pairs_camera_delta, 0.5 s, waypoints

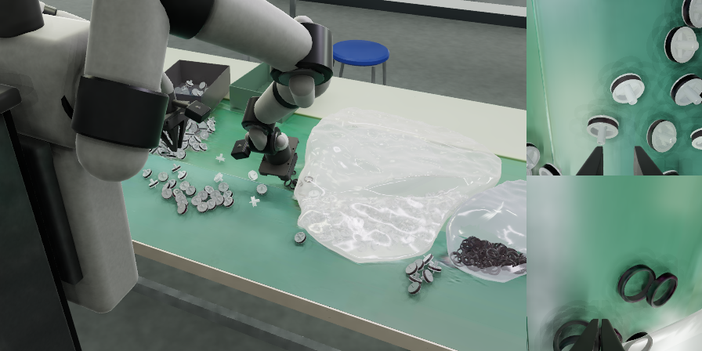R 53 1 1217, 22 52 82, 31 -84 45, 1. L -203 -69 1204, 16 85 49, -46 51 -73, 14. Camera 692, 0 -83 -55

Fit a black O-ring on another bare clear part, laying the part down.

R: position x=+3 y=-9 z=-9 rotation rx=-0.4 ry=+0.8 rz=+0.0 grip=-1 | L: position x=+0 y=+1 z=-2 rotation rx=-0.7 ry=-0.1 rz=-0.5 grip=+1
